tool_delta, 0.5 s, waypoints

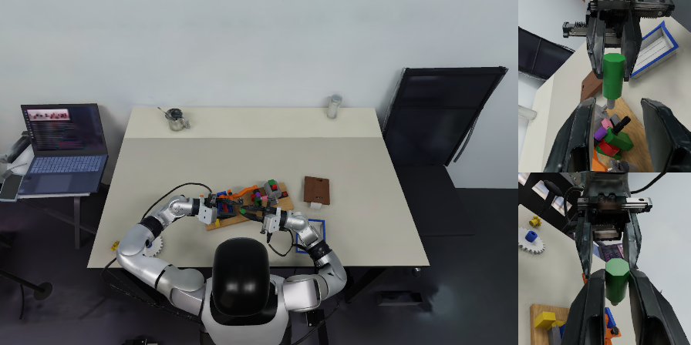R -27 845 444, -98 -5 20, 17 -69 70, 14. L -59 853 452, 95 30 9, -16 69 -71, 31. Camera 1068, 2 82 57, 100 -2 0

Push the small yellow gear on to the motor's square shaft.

R475510464490493509486 L493495471517500494528
